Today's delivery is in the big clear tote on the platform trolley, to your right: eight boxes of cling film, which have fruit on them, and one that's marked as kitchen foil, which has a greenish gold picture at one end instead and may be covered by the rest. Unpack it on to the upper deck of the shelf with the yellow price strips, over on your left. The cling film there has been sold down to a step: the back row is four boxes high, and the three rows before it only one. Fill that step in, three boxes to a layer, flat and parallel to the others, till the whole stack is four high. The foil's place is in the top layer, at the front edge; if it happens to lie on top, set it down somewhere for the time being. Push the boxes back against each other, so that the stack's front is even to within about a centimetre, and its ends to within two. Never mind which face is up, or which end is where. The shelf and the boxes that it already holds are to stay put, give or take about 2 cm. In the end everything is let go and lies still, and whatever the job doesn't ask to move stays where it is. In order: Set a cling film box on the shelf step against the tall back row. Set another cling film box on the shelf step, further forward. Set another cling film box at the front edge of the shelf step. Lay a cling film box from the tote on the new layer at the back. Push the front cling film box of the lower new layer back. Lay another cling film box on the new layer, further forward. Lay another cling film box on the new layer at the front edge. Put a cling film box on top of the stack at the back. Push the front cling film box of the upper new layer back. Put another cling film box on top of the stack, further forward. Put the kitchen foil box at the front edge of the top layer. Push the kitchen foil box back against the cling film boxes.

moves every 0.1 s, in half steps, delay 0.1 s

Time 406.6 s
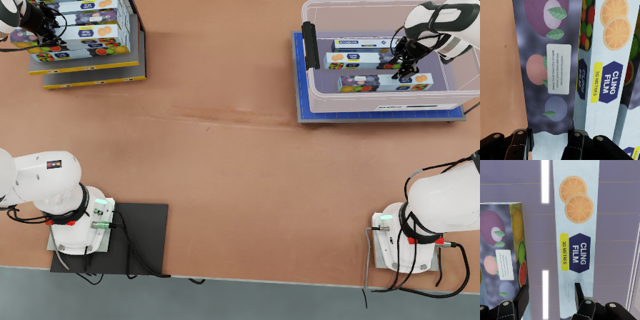C572 R643765417479598498503499400058e643629322 L363733426521594527488475596037e376620304

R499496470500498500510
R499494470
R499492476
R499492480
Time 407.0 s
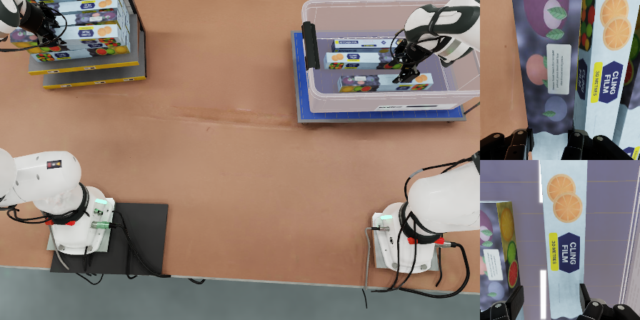C572 R643765413479598497504498400068e643628321 L363733426521594527488475596037e376620304

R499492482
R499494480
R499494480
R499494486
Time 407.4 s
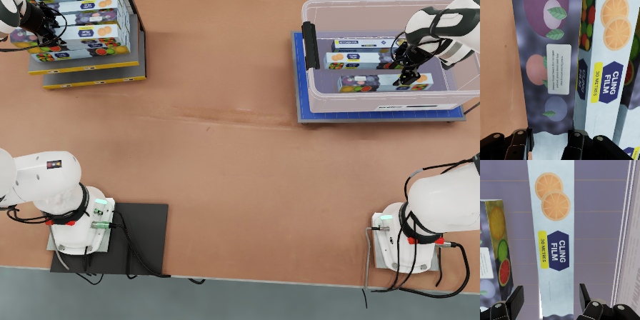C572 R643765410479598497504497400068e643627319 L363733426521594527488475596037e376620304

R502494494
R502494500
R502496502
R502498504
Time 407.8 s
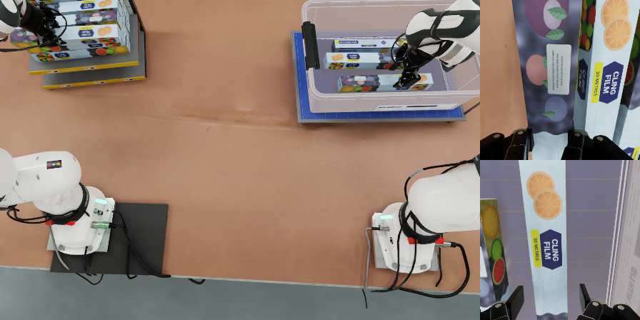C572 R642765409479598496504497400068e643626317 L363733426521594527488475596037e376620304

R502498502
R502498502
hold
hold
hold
